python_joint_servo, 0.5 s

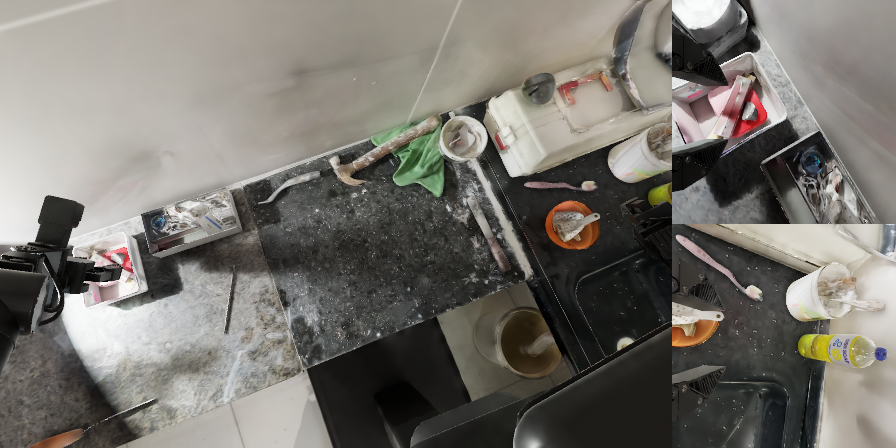R joints 75 -56 -28 -136 -109 -29 -70, 161 -548 153, 10 -52 -85, -98 -18 0, 60. L joints -93 69 -120 -78 63 42 -17, 455 548 117, 23 7 -97, -49 -85 -18, 59. Camera 216 131 894, 20 -10 -97, -34 -94 2
right.servo_j([1.307, -0.978, -0.484, -2.366, -1.909, -0.508, -1.226])
right.gripper.move(0.060)
left.servo_j([-1.624, 1.203, -2.095, -1.357, 1.103, 0.738, -0.300])
left.gripper.move(0.059)

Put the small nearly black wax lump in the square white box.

finish()
